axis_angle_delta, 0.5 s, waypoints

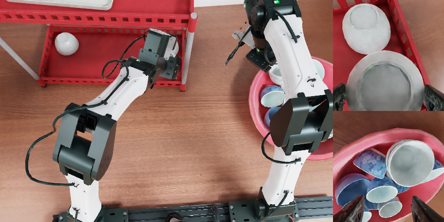R 407 -293 188, 0 -42 -91, 61 -72 33, 45. L 477 9 104, 54 -30 -79, -40 -91 7, 71. Camera 33 38 899, 33 -2 -95, -6 -100 0

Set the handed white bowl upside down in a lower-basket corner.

right position: 0.1 -0.2 -0.1; rotation: -0.74 0.59 0.31 1.8; gripper: 4.6
left position: 0.1 0.4 0.1; rotation: 0.95 -0.30 -0.01 2.1; gripper: 3.1
